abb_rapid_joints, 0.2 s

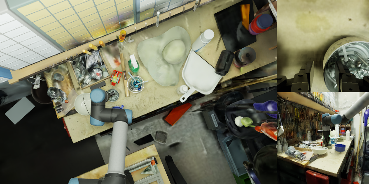R joints -205 -73 106 -123 -91 -26, 558 -123 39, 0 -3 -100, 0 -100 3, 28. Camera 411 -288 1550, 7 -2 -100, -38 -93 0
MoveAbsJ [-205.3,-73.2,105.6,-123.2,-91.4,-25.6], vmax, fine, tool0;
g_MoveTo 27.8;

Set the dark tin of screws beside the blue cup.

MoveAbsJ [-205.4,-72.9,106.0,-123.7,-91.4,-25.6], vmax, fine, tool0;
g_MoveTo 24.7;
